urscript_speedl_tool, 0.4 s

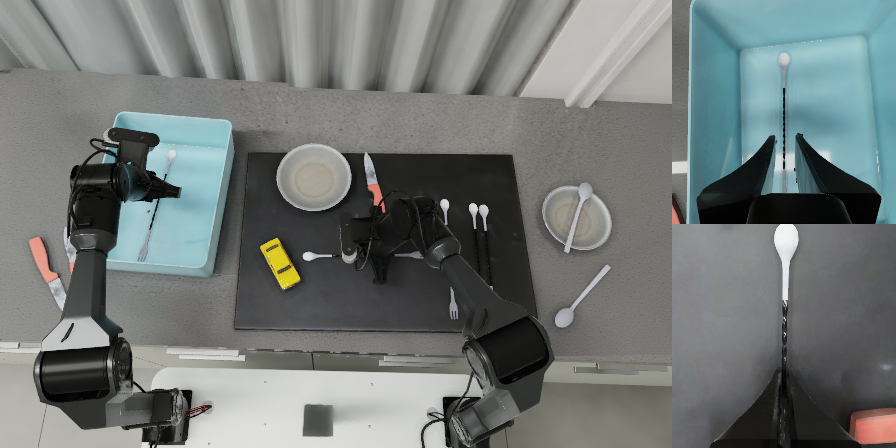R 92 903 301, -27 96 -1, -2 0 100, 3. L -330 798 399, -8 90 43, 98 15 -12, 15. Camera 921, 3 93 38, 100 -3 0

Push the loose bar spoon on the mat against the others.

speedl(in_tool([0.030, 0.001, -0.093, -0.28, 0.10, -0.11]), a=5) # right
rq_move(255) # right
speedl(in_tool([0.001, -0.003, -0.001, 0.00, 0.01, 0.01]), a=5) # left
rq_move(216) # left
